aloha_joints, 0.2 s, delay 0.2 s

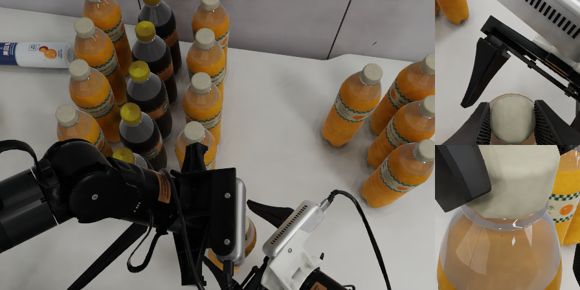R joints 45 76 -16 -18 -36 8, 203 -35 199, 48 80 -36, 86 -52 -1, 95. L joints -48 85 -70 -28 47 47, 204 -35 276, 7 -65 -75, -99 -15 3, 29. Camera 80 -32 865, 35 6 -93, 15 -99 0
[-0.843, 1.483, -1.218, -0.495, 0.816, 0.822, 0.29, 0.794, 1.335, -0.282, -0.306, -0.634, 0.132, 0.95]

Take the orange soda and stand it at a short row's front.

[-0.811, 1.385, -1.123, -0.473, 0.796, 0.785, 0.16, 0.713, 1.186, -0.168, -0.419, -0.614, 0.208, 0.96]
